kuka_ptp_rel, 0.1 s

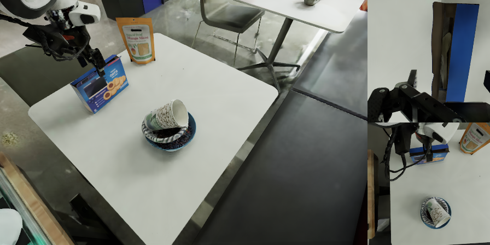R joints 35 7 -16 -132 3 139 10, 491 175 150, -2 1 -100, -11 99 1, 89. Camera 303 -394 568, 43 36 -83, 63 -77 -1

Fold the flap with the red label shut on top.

PTP_REL {A1 -0.03, A2 0.00, A3 -0.01, A4 -0.01, A5 0.01, A6 -0.01, A7 -0.09}
GRIP(88.3)
